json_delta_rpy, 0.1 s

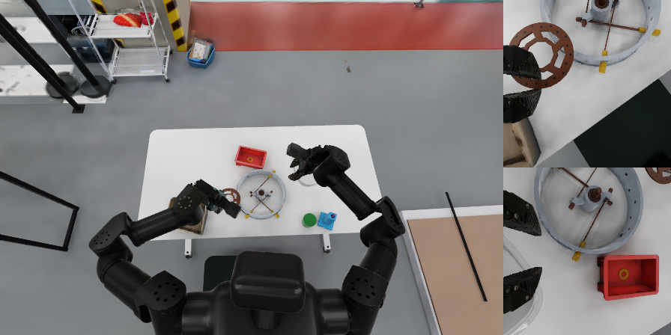R 539 -171 110, 12 38 -92, 96 -27 2, 46. L 374 149 107, 4 -12 -99, -82 56 -10, 15. Camera 69 41 1227, 41 -2 -91, -2 -100 2

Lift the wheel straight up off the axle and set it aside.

{"right": {"position": {"x": -3.1, "y": 7.0, "z": 0.3}, "rotation": {"roll": -0.2, "pitch": -0.1, "yaw": 1.0}, "grip": 0.51}, "left": {"position": {"x": 0.1, "y": 8.2, "z": -0.5}, "rotation": {"roll": 0.4, "pitch": 0.3, "yaw": -0.6}, "grip": 0.00}}
